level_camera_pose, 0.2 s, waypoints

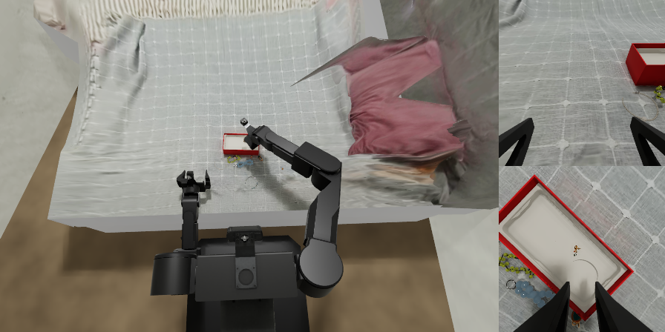R 22 1140 602, -26 91 32, 73 -3 68, 26. L -239 1160 442, -2 34 94, 100 0 2, 99. Camera 1235, 1 93 38, 100 -1 0
R505785400474591532573497568026 L440790360498534594600500502099

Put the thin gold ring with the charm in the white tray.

R511785396476593527567496574037
